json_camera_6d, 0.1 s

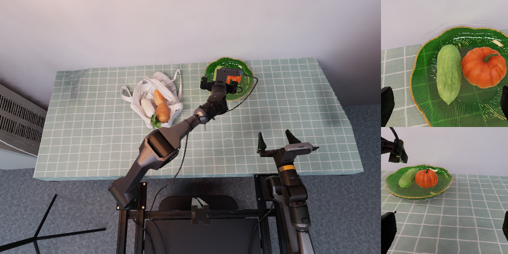R 319 30 787, -10 -84 53, 99 -12 -1, 98. L 124 -204 901, 11 -55 83, 99 15 -3, 98. Camera 941, -1 -30 -95
{"right": {"position": [0.319, 0.030, 0.787], "rotation": [-0.066, -0.523, -0.850, 0.993, -0.116, -0.006], "gripper": 0.098}, "left": {"position": [0.124, -0.204, 0.901], "rotation": [0.103, -0.824, -0.557, 0.989, 0.145, -0.032], "gripper": 0.098}}

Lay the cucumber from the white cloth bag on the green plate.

{"done": true}
